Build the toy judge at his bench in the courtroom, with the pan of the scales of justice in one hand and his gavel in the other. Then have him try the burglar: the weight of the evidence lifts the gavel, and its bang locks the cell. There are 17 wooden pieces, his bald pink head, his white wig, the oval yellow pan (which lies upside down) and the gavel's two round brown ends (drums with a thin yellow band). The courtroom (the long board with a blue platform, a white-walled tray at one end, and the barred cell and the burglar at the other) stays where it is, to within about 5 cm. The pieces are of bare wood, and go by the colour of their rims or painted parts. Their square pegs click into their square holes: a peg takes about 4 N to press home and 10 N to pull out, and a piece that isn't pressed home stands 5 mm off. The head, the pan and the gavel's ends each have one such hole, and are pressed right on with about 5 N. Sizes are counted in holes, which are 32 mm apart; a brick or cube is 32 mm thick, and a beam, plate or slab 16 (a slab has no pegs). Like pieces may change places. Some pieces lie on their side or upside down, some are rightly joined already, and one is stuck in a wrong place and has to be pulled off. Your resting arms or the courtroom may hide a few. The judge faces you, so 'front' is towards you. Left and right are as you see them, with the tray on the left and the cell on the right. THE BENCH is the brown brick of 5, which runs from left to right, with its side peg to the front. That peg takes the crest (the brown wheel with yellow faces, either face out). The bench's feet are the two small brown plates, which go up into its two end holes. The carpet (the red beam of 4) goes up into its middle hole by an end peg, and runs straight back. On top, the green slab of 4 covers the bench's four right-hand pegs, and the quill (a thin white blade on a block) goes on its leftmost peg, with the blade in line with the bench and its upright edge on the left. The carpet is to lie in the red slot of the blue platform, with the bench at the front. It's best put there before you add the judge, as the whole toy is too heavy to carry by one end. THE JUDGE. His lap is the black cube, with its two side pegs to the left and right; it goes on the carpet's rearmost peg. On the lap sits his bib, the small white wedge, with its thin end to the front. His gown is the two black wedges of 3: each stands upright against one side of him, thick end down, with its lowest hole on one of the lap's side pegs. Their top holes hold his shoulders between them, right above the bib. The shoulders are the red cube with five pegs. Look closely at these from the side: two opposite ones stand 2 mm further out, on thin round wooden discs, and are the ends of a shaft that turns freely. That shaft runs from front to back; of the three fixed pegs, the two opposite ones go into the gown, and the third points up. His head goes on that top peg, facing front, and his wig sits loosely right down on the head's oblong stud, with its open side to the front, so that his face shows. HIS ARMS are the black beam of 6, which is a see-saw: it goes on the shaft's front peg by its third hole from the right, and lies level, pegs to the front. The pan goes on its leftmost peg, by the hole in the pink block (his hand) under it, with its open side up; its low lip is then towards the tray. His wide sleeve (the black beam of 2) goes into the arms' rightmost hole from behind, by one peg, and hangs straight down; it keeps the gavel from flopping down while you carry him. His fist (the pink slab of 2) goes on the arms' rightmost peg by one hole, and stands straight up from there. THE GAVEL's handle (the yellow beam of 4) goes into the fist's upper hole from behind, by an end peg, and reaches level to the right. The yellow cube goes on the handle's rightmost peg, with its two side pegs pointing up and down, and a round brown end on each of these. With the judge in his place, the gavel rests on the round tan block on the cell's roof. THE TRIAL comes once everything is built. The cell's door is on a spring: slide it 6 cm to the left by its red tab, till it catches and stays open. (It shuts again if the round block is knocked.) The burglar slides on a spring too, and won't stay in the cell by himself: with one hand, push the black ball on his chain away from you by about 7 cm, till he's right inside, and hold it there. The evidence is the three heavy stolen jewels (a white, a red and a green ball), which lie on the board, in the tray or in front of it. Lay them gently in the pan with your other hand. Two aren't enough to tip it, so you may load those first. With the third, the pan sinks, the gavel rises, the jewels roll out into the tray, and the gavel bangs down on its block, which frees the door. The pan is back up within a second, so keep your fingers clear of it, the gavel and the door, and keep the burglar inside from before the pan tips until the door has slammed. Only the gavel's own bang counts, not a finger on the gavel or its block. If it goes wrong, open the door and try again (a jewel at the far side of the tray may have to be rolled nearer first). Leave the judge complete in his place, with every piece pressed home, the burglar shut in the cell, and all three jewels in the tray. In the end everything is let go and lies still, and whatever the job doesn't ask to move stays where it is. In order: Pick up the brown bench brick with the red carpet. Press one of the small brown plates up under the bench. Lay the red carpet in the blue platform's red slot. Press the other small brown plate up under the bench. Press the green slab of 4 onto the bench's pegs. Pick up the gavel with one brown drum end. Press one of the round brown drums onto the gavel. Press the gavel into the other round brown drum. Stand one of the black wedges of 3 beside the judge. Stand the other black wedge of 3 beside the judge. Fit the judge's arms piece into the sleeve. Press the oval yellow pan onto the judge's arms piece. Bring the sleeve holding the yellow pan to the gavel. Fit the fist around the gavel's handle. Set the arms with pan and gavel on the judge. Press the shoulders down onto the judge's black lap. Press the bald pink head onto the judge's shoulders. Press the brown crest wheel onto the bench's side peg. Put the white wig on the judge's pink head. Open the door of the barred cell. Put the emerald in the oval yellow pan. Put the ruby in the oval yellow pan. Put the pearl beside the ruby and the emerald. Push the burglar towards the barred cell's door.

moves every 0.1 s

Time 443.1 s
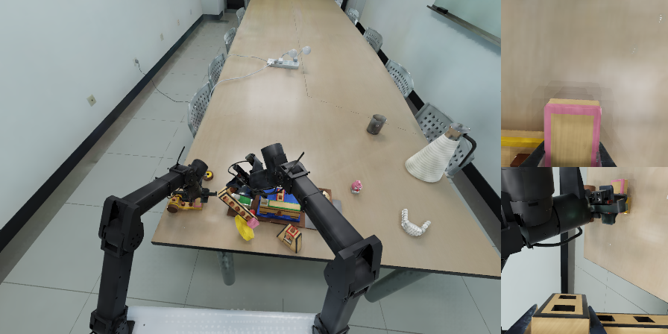C547 R488646362420558517557582489031 L450698384500597523600501495031

R506520494475506503490 L503484497503506501490
R505517493476506503490 L504471494504509503490
R505517492477506503490 L507458493506512503490
R503512492482504503490 L507460497507510501490
R502511493483503503490 L506459497508510501490
